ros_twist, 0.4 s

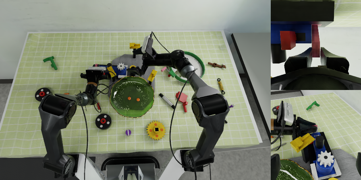R 450 -23 204, 26 86 -45, 96 -29 1, 102. L 498 178 81, 97 -6 -23, 7 100 0, 15. Camera -3 1 868, 41 -4 -91, -4 -100 3

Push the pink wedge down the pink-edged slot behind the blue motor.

right_twist: {linear: {x: 0.000, y: 0.000, z: 0.000}, angular: {x: 0.00, y: 0.00, z: 0.00}}
right_gripper: {position: 0.102}
left_twist: {linear: {x: 0.024, y: -0.002, z: 0.072}, angular: {x: -0.08, y: -0.23, z: 0.03}}
left_gripper: {position: 0.031}
